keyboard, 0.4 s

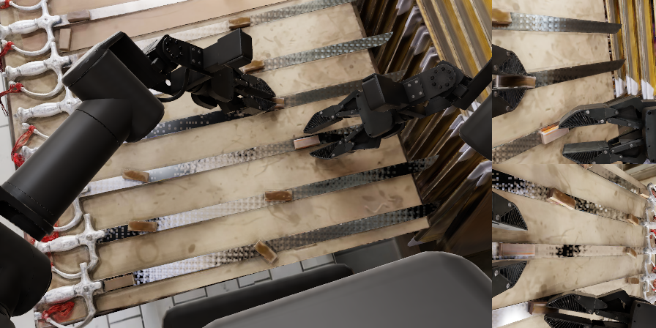R 122 779 246, -72 68 -16, -23 -1 97, 39. L 39 782 321, 72 70 3, 5 0 -100, 15. Camera 802, 0 97 25, 100 0 0

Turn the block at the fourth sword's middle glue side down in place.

R> d3 r8 i3 q1 j2 L> a1 r9 s1 k3 q1 l1 x15
